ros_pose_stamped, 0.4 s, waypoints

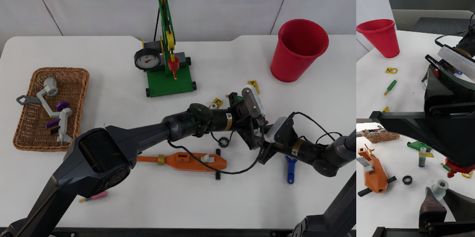R 322 -254 39, 56 65 -51, 76 -65 0, 30. L 322 -249 135, 23 -83 -50, -96 -26 0, 15. Camera -8 -24 853, 43 1 -90, -1 -100 -2
right_pose: {position: {x: 0.3222, y: -0.2545, z: 0.0391}, orientation: {x: -0.788, y: -0.365, z: -0.452, w: 0.207}}
right_gripper: {position: 0.0295}
left_pose: {position: {x: 0.3221, y: -0.2491, z: 0.1345}, orientation: {x: 0.689, y: -0.526, z: 0.397, w: 0.302}}
left_gripper: {position: 0.0151}

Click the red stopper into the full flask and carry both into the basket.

right_pose: {position: {x: 0.3180, y: -0.2586, z: 0.0423}, orientation: {x: -0.788, y: -0.365, z: -0.451, w: 0.207}}
right_gripper: {position: 0.0624}
left_pose: {position: {x: 0.3396, y: -0.2209, z: 0.1380}, orientation: {x: 0.701, y: -0.509, z: 0.405, w: 0.292}}
left_gripper: {position: 0.0000}
